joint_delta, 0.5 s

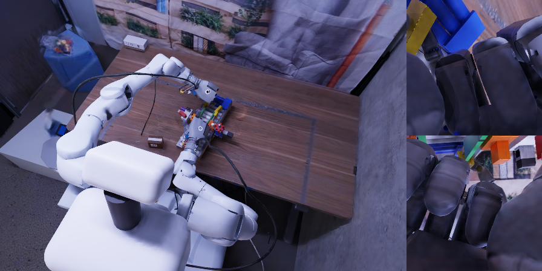R joints -40 -24 -71 -114 -17 -60 -47, 516 68 133, 65 43 -63, -74 56 -37, 64, tips -58 -127 242, -54 -203 242, -19 -136 143, 4 -133 146, 21 -137 140. L joints -16 19 72 -45 110 -49 43, 664 35 106, 63 4 -78, 6 -100 0, 10, tips -76 156 213, -76 175 214, -35 142 113, -14 142 110, 7 145 107. Camera -170 -242 1221, 48 18 -86, 34 -94 0

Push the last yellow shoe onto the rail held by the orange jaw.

R500500500500500500500503t500500500i500500500m500500500 L503511500480496491490490t500500500i500500500m500500500
